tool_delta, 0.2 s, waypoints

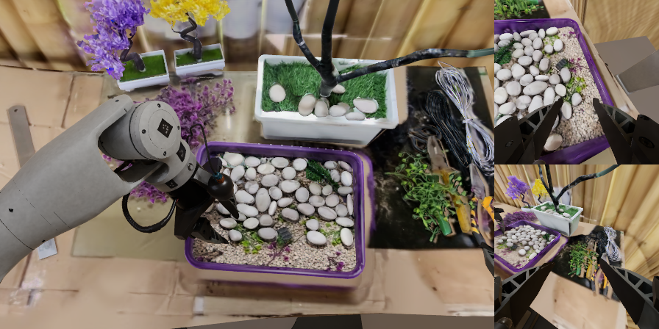R 386 652 154, -32 59 74, 92 0 40, 82. L -30 759 196, 47 83 -30, -33 -15 -93, 56. Camera 827, 0 92 38, 100 0 0

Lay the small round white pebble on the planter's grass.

L499501514498499503488
